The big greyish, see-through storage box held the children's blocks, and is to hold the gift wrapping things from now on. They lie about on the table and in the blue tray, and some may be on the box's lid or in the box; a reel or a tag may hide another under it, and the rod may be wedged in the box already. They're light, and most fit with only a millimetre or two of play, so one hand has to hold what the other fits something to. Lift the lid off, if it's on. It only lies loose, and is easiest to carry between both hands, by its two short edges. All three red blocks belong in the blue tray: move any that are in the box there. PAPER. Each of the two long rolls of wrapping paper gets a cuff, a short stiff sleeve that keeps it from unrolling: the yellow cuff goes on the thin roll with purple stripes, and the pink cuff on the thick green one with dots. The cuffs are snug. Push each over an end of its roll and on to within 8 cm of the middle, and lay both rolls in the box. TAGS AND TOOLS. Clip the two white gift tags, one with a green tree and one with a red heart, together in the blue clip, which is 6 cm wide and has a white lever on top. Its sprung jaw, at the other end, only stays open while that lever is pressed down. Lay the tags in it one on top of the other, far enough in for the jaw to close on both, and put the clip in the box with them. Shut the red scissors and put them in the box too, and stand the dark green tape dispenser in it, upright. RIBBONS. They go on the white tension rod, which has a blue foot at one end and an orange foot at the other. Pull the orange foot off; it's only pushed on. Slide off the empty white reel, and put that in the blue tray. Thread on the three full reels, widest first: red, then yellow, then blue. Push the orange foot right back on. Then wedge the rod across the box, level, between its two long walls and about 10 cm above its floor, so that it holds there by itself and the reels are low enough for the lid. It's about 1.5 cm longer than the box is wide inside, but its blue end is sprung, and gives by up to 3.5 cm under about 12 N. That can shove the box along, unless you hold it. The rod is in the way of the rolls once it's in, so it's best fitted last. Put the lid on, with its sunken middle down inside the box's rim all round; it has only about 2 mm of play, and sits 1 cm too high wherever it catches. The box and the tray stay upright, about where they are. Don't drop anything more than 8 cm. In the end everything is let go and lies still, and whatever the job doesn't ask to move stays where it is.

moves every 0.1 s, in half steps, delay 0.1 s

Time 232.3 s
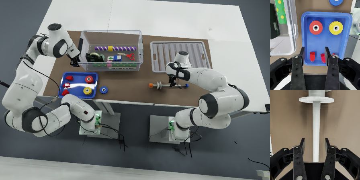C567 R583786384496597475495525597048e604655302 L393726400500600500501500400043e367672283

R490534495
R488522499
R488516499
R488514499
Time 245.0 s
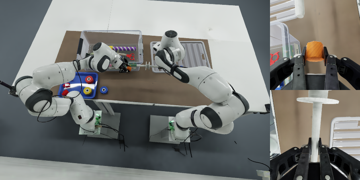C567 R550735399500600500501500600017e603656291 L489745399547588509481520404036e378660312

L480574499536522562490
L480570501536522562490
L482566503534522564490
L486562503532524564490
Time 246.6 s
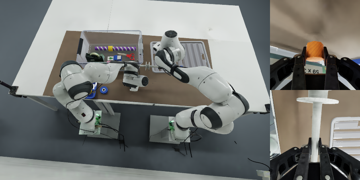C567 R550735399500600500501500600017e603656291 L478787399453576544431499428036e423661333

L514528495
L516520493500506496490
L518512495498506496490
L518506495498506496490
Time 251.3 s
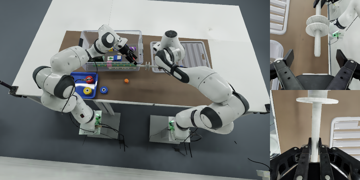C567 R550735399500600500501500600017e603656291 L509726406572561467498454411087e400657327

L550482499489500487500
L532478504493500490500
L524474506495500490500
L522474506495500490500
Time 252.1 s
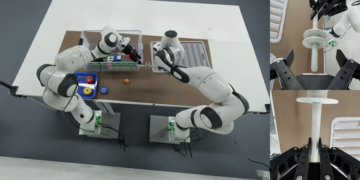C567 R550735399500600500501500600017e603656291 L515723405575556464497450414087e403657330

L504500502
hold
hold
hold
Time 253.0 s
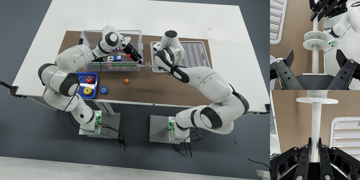C567 R550735399500600500501500600017e603656291 L516723406575556464496450414087e405657330

hold
L498500496
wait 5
L511510491
L525520484
L539528479
L549536479
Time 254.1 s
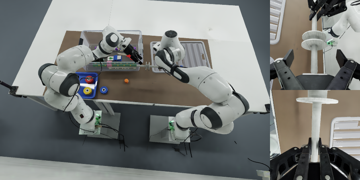C567 R550735399500600500501500600017e603656291 L517725403574555463495449414087e405657330

L555540482502496500500
L557544486
L555546490
L554546494
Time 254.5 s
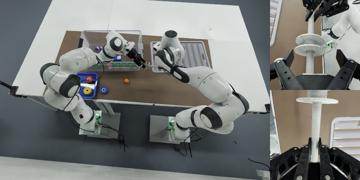C567 R550735399500600500501500600017e603656291 L524729398575555463495449414087e407657330

L540534501
L526524506
L517514511
L513508515
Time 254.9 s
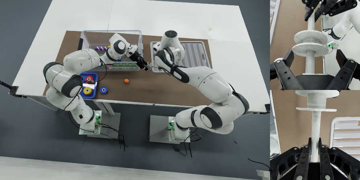C567 R550735399500600499501501600017e603656291 L528733397575555463495449414087e409658331

L511506515
L511506515
L511506513
L511506509
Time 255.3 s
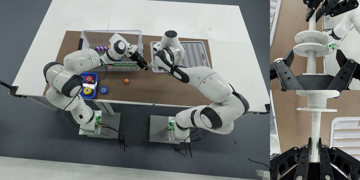C567 R550735399500600499501501600017e603656291 L528733397575555464496450414087e409658331

L509504507500500500460
L507502508500500500460
L502500506500500500460
L498498504500500500460
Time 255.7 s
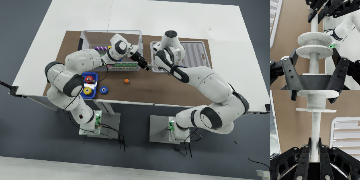C567 R550735399500600499501501600017e603656291 L529734398575556464496450414069e410658332

L498496500500500498460
L496496498500500498460
L496496498500500500460
L496498498
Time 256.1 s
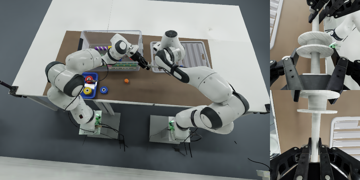C567 R551735399500600499501501600017e603656291 L530734399575556465496450413069e410658332

L496498498
L496498498
L496498498
L496498498
L496498498
L496498498
L496498498
L496498498
L496498498
L496498496
L498498496
L498498496
L498498496
L498498496
L498500496
L498500496
L498500498
hold
L476500500
L452500501
L430500501
L416500502
L412500502
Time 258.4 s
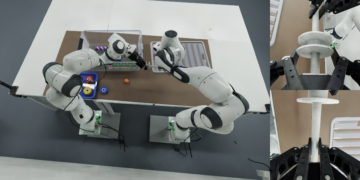C567 R550735399500600500500500600017e603656291 L522734399575556465497450414069e407657330

L412502500
L414502500
L416504500
L422504499
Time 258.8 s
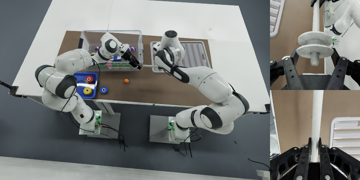C567 R550735399500600500501500600017e603656291 L510733400575556465498449414069e400657327

L428504499
L452504497
L472504496
L490504495
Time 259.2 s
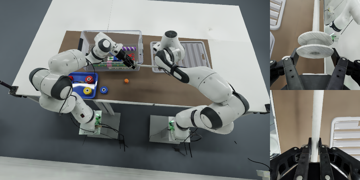C567 R550735399500600499501501600017e603656291 L501733400576556465498449414069e396656324

L498506494
L498506496
L500504498
hold
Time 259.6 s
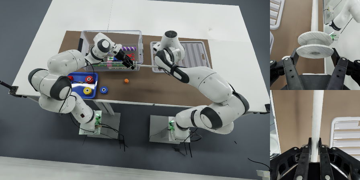C567 R550735399500600499501501600017e603656291 L500734400575556465496450414069e395656324

hold
hold
hold
L470506500494494502490
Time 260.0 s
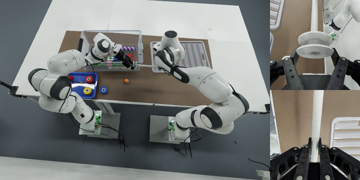C567 R550735399500600499501501600017e603656291 L500734399575556464496450413069e395657324

L438510500490488507490
L391524491477474518490
L360530482464460527490
L344532471456450533490
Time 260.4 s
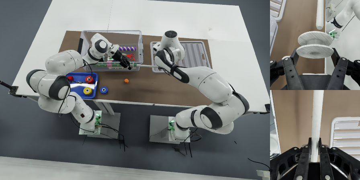C567 R550735399500600499501501600017e603656291 L489739400573559466507444418069e391657321

L339534463454444535490
L343536461454442535490
L345538463452442537490
L347540464452440537490
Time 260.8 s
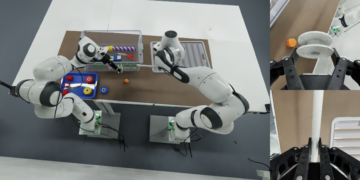C567 R550735399500600499501501600017e603656291 L464746396569566471539432438069e384658310

L349540468452440537490
L352542470452440537490
L352542472453440539490
L350542474453440539490
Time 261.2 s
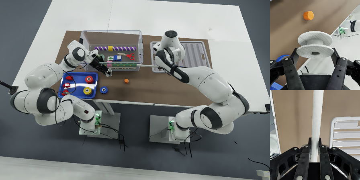C567 R551735399500600500501500600017e603656291 L441754392563573472566431470069e382660301

L350542474455440539490
L350542476455440539490
L352542476453440539490e542492501
L352544476453440541490
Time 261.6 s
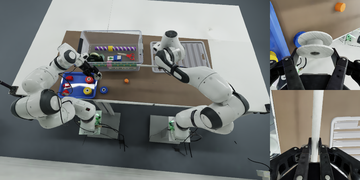C567 R551735399500600500501500600017e603656291 L417761388555578472582444505069e385660297

L348548478451440541490
L346554482449442542490
L347556484447442542490
L351556490449446540490
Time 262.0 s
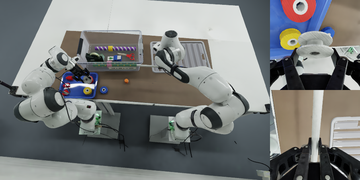C567 R551735399500600500501500600017e603656291 L395768382548582469585465539069e389659300

L355556494450448537490
L373556497456454531490
L390558500460460529490
L416560504469470522490
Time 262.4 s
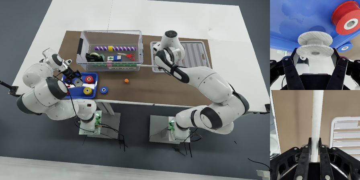C567 R551735399500600500501500600017e603656291 L377775379543582463577488563069e390657311

L436562508477478518490
L459562511485486513490
L471560512489490511490
L481556513493492509490
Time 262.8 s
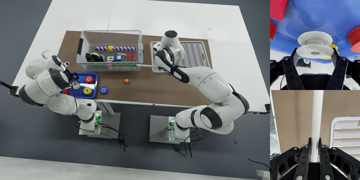C567 R551735399500600500501500600017e603656291 L371783379541581459573498568069e390657321

L485556513494492506490
L491542513496494504490
L495530512498494502490
L497520514500494502490
